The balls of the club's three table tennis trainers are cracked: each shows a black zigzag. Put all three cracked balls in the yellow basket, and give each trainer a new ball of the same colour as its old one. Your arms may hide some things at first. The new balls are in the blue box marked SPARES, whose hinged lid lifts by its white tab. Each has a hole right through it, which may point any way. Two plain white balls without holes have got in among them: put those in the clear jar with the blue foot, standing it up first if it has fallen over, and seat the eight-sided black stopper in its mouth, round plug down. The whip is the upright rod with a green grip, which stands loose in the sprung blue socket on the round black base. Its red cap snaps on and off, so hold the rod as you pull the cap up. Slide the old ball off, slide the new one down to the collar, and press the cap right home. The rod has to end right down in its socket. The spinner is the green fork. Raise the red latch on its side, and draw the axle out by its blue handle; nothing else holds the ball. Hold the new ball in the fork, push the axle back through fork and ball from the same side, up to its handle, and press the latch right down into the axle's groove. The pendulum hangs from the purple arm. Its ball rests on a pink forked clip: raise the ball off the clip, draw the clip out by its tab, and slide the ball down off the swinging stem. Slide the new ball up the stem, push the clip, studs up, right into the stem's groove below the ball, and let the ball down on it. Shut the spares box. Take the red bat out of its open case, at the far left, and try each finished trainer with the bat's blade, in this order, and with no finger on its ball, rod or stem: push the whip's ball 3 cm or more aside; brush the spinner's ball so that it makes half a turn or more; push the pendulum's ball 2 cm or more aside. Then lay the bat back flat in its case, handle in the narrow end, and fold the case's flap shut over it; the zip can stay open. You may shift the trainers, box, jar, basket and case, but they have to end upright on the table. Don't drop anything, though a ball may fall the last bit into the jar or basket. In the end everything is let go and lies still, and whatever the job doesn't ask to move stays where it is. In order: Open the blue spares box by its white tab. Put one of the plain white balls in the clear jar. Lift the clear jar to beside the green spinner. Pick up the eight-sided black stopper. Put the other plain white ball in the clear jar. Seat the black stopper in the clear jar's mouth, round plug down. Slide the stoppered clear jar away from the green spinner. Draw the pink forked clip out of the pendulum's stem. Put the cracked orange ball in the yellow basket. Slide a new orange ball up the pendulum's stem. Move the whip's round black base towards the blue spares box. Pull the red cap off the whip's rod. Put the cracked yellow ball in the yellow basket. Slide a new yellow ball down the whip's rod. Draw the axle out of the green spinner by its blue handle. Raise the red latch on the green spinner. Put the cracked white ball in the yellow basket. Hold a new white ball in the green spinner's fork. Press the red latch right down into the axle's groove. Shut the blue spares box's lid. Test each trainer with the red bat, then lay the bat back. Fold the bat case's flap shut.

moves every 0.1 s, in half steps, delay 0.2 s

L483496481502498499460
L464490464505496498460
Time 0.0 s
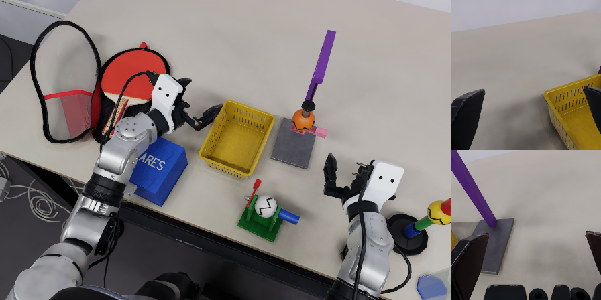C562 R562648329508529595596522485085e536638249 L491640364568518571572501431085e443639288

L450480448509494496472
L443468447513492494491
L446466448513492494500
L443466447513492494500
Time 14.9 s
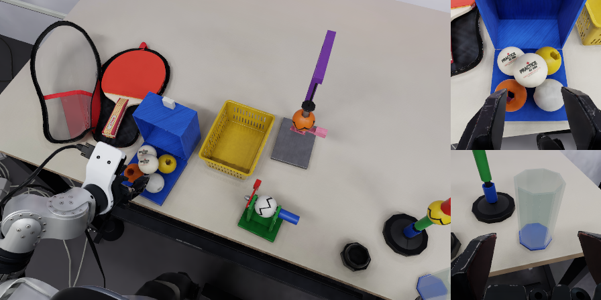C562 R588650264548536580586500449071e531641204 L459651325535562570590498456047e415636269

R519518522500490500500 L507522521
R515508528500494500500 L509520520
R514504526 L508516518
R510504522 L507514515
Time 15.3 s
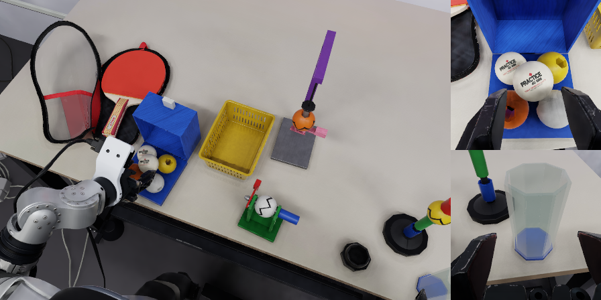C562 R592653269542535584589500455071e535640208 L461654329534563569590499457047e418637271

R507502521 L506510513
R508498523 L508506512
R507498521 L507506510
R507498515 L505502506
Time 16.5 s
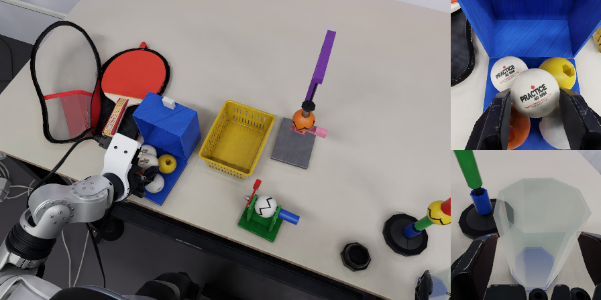C562 R596654275541536584590500456066e540639214 L462657332534563570590499457039e419638272

R499492507502498499488 L502500499500500500494
R498494505502498499488 L501502497499500498504
R500496504500500500488
R501498502500500500488
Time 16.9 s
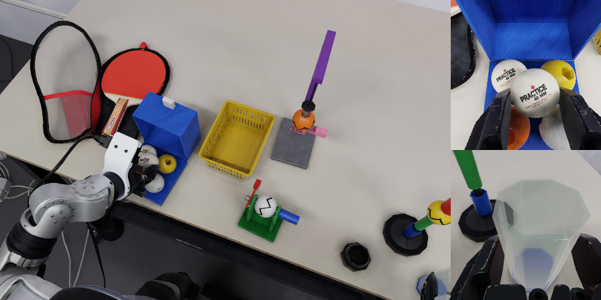C562 R596654275541536584590500456050e540639214 L462657332534563570590499457039e420638273

R499498503500500500494
R498498501500500500494
R500498500500500500494
R500498500500500500504
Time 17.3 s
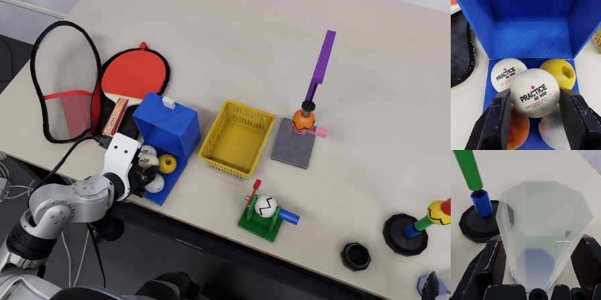C562 R596654276541536584590500456050e540639214 L462657332534563570590498457039e420638272

hold
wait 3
R498484501502498499500 L500484500
R495470502502496499500 L502470499
R474454510505486498500 L516456493503508501500
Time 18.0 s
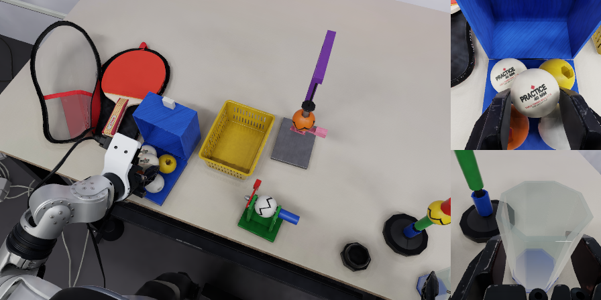C562 R595653276541537584590500456050e540639214 L462657332534563570591498458039e420638273

R453448517508476499500 L526450486507514501500
R435450525511466499500 L543452478512522501500
R427452529513462499500 L552456474515526500500
R445466523511470499500 L543470478511522499500
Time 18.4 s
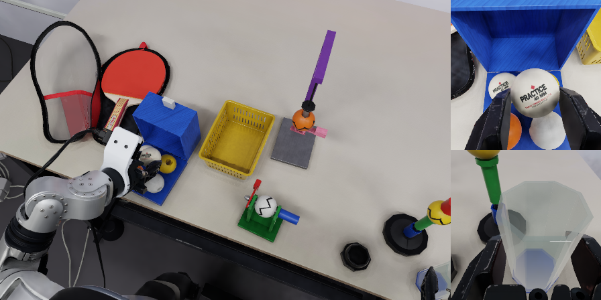C562 R590645278532533589594499467050e541638212 L466648331539559571588500452039e421637277

R443474528508472499500 L543476478510522502500e497486517
R437480535506468499500 L547474478512522501500e499484522
R439482534506470499500 L544474480511520499500
R439490541502470499500 L547482483506520499500
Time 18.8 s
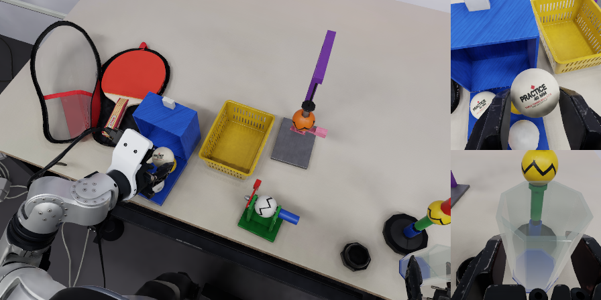C562 R580640283515529595599499484050e541637212 L474642328548553570581504441039e422636280

R436498547500470500500 L550488488505520502500
R433502550500468500500 L550494490505520502500
R435514551496470502500 L550504495502520504500
R440520556496470500500 L551508501502520504500
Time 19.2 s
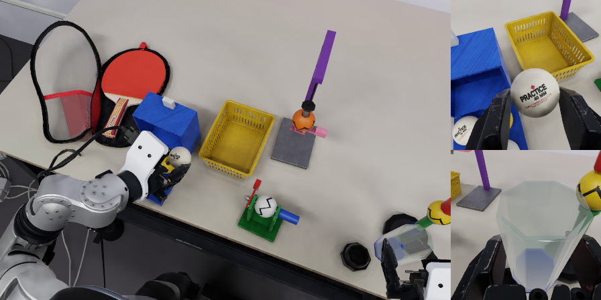C562 R569639291498528596600498502050e543637215 L483638325557548566573506432039e424634284

R443528559494470501500 L554510502500520504500
R445534558492472501500 L554512502500518504500
R443536559490472502500 L554510502500518504500
R441536560490470502500 L554510502502520504500e525488526
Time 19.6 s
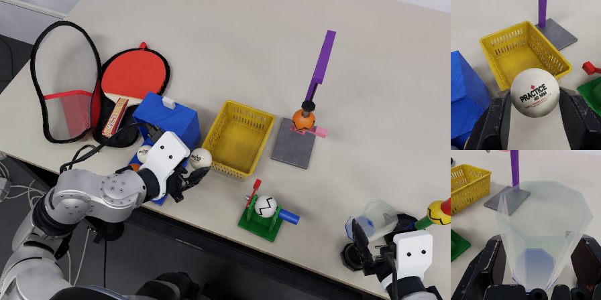C562 R561641300483530594598497518050e545637221 L491638325564548560565508424039e429634288

R461526540492480501500 L535510504500512504500e512488517
R462530537492480501500 L543508502502514504500
R456530544494478501500 L556504503501520502500
R460526542496480502500 L553502505501518502500
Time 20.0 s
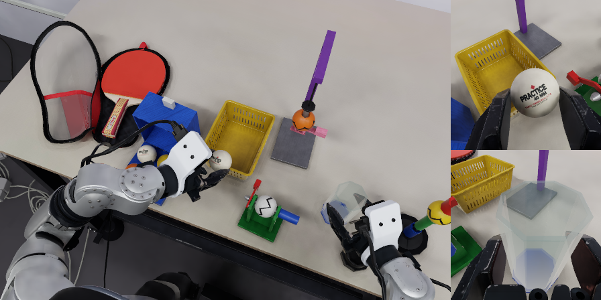C562 R552646309468535588594499534050e545636231 L500639324570548552556509418039e434633292

R473530528496486502500 L557502505497520503500
R483532516498492501500 L567500502495524502500
R488526512 L580494501492528501500
R491520509 L580498503490528502500
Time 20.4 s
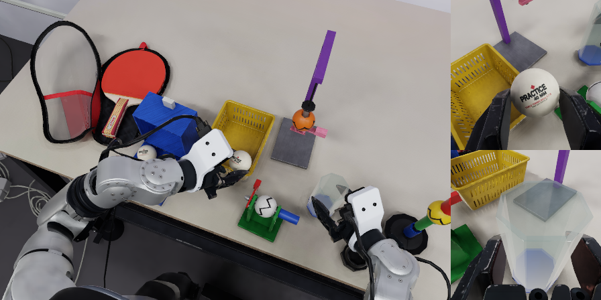C562 R547651314460537584591501542050e545636236 L512638324577549541543508410039e440629296

R494508507 L582496502490528502500
R494504505 L580496503490528502500
R495502504501498502523 L570496503492524501500
R494500505499498503523 L558498507494518501500
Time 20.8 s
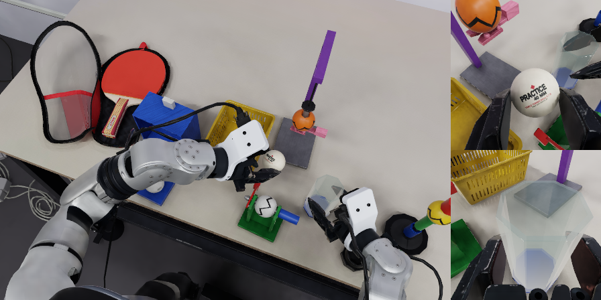C562 R547654315460536584590500543050e544637237 L527637323583551523526502403039e450624301

R494500505499498503515 L532498507498510501500
R494500505 L514496507
R503492488 L503494507
R513482470 L502490505
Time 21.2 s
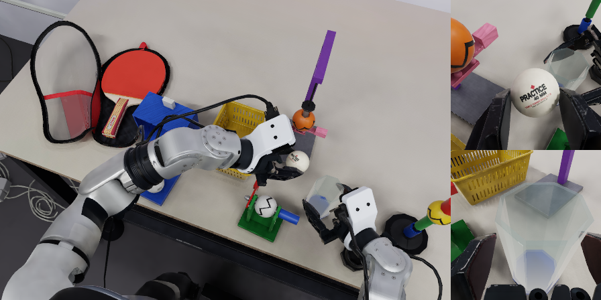C562 R546654315459536584590500544071e544637236 L533638323584552514518498402039e456620302

R523470450497502499500 L502490505
R527462439498504501500 L504488505
R531474433490510498500 L502492505
R534486430482514495500 L502496504
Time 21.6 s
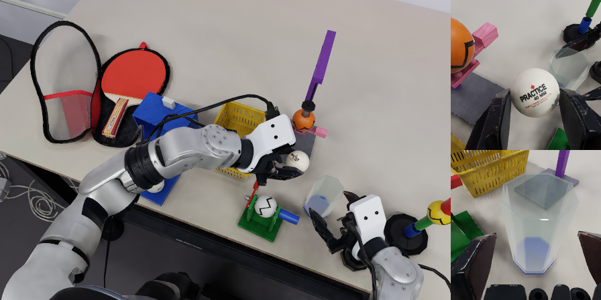C562 R550651308461540583591500542071e546636231 L534637323585551515518499402039e456620302

R536500429473520493500
R537508432470522492500
R525508453479516497500
R523508459483516497500
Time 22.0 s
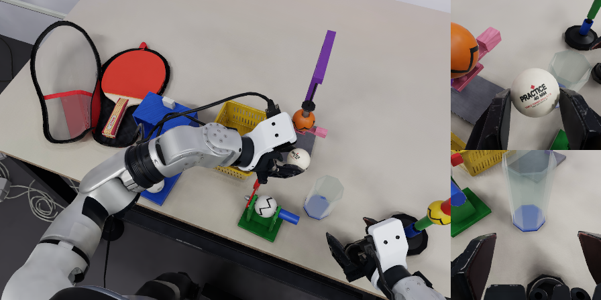C562 R556651295471554579594501533071e548633222 L534636324584551515518499402039e456620302

R524508461483514497500
R525508458482514495500
R522506466485512496500
R513506476490510498500
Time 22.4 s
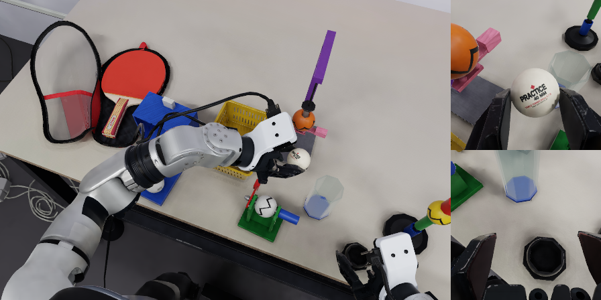C562 R560653288479563575597501526071e549630217 L534636324584551515518499402039e456619302

R513504481492508497500
R511504482493508499500
R512504479492508497500
R513504481493508499500
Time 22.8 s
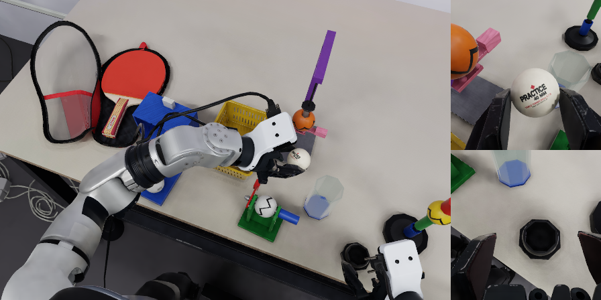C562 R562654285483567572598500522071e550629215 L534636324584551515518499402039e456619302

R513504481492508497500
R513504481492508497500
R510502484493506499500
R508500490
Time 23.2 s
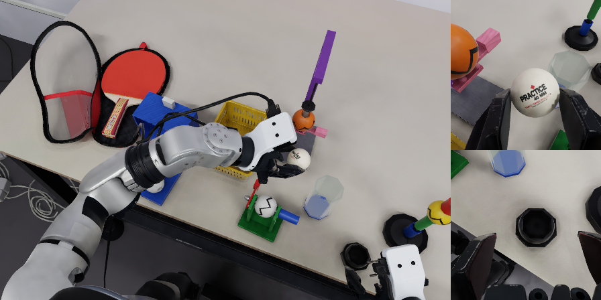C562 R563655282487571570598500519071e550628214 L534636324584551515518499402039e456619302

R506500493
R505500496
R505498496
R505500496
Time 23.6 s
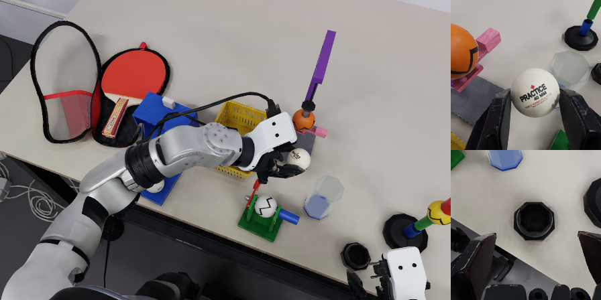C562 R564655281488572569598500518071e550628214 L534636324584551515518499402039e456619302

R503500497
hold
hold
hold
hold
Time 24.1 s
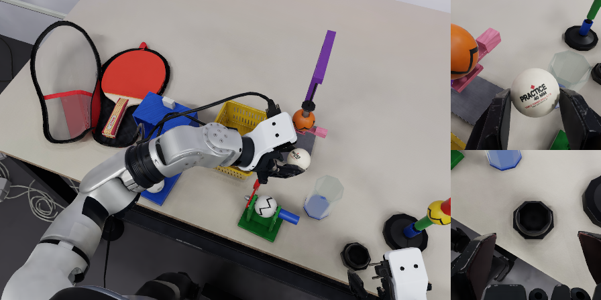C562 R564655281488572569599500517071e551627215 L534636324584551515518499402039e457620302

R500504504490500498494 L514502492
R500510509480500496494 L528504480
R497520512467500495500 L542506472
R495530509455500494500 L549506469
R495538509455502494500 L549506469
R497544503458502495500 L545506473
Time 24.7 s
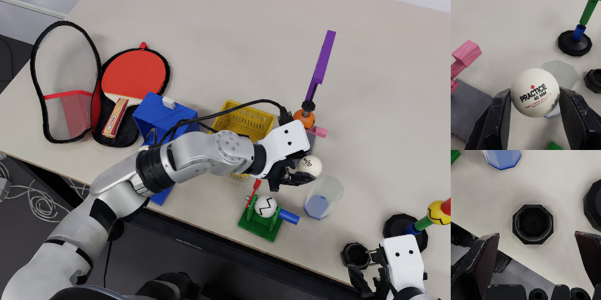C562 R563655285489580559598500519066e553625221 L541636318585551514517499401039e462620301

R499536498472504497500 L526506486
R501536502483502497500 L515506493
R500534509492500497500 L510504498
R501528517 L510502493
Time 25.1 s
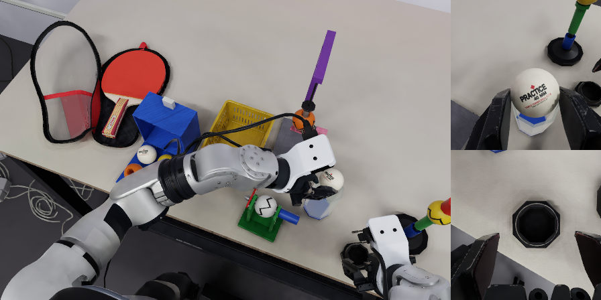C562 R562661285491590543598502517066e555622229 L547637315585551515518499402039e468620299

R503520516 L505506498
R502516514 L502512499
R502514514 L500514500
R503510512 L499514498
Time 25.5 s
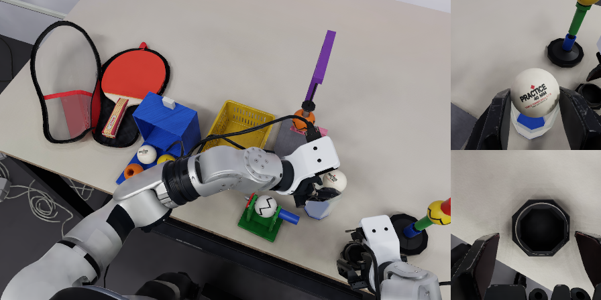C562 R562665287491591541598502518066e554624231 L548637314585551515518500402039e469620298

R504504509501500497494 L499514498
R503500507501500497494 L499518498
R501500506501500497488 L499522498
R499500507501498497488 L499516498
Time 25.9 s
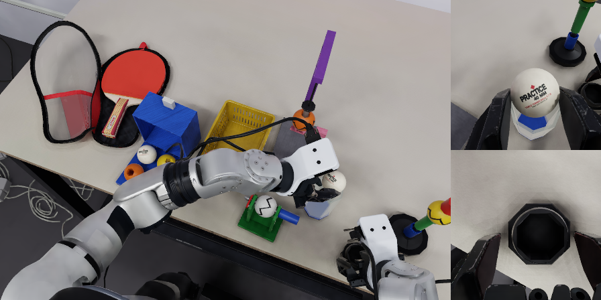C562 R562666288492591542599501517061e554625232 L548639314585551516518500402039e469621298

R498500505501498497488 L499510498498500501514
R497500503500498500488 L500506496498500501510
R499500503500498500488 L500506496498500501506
R499500503500500500494 L498506496
